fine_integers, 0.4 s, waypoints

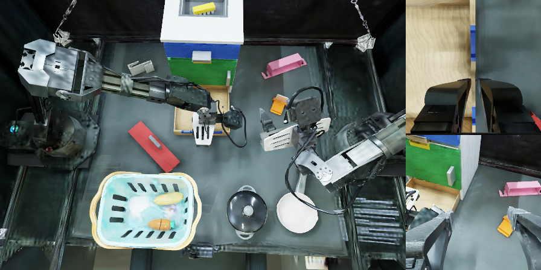R 30 -165 232, 88 26 -39, 31 -95 8, 64. L 37 26 23, -1 1 -100, -100 -1 1, 5. Camera -244 3 777, 34 2 -94, 3 -100 -1
3008,-16509,23243,-24861,-4660,-16705,6359,3657,2617,2348,-22275,22136,151,489

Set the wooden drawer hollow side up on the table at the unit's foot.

1882,-16804,22311,-24792,-6500,-16126,6380,3856,2745,2625,-22387,22131,56,0
